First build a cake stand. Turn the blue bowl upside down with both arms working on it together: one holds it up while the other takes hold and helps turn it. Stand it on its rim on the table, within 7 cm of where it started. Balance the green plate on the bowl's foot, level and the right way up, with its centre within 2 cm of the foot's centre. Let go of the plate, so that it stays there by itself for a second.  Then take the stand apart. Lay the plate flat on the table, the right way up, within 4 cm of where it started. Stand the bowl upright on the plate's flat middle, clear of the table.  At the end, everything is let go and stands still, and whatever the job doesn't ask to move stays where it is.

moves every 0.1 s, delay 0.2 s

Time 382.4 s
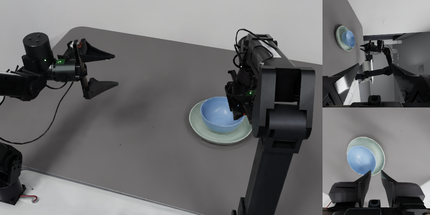C542 R551670433495597524519524405027 L472633437600495497495400492084

hold
hold
hold
hold
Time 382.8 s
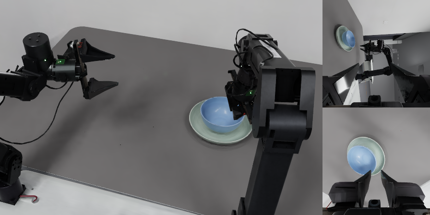C542 R551670433495597524519524405027 L472633437600495497495400492084

hold
hold
hold
hold
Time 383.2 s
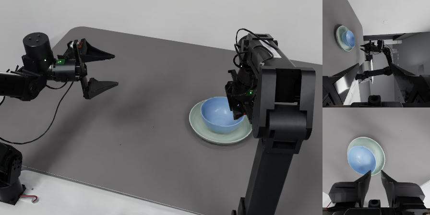C542 R551670433495597524519525405027 L472633437600495497495400492084

hold
hold
hold
hold
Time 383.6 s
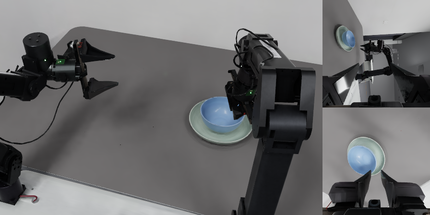C542 R551669433495597524519525405027 L472633437600495497495400492084

done
